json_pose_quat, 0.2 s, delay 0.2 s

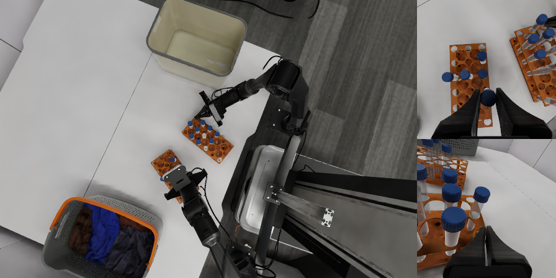R 384 -178 71, 62 67 -40, 78 -55 28, 0. L 335 70 172, 39 -27 -88, -58 -82 -1, 20. Camera 270 8 1033, 3 -12 -99, -92 -39 1
{"right": {"position": [0.384, -0.178, 0.071], "rotation": [0.138, -0.704, -0.452, -0.530], "gripper": 0.000}, "left": {"position": [0.335, 0.070, 0.172], "rotation": [0.070, 0.924, -0.294, 0.235], "gripper": 0.020}}

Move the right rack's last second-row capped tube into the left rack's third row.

{"right": {"position": [0.379, -0.180, 0.061], "rotation": [0.140, -0.714, -0.453, -0.515]}, "left": {"position": [0.338, 0.073, 0.171], "rotation": [0.070, 0.923, -0.291, 0.241], "gripper": 0.008}}
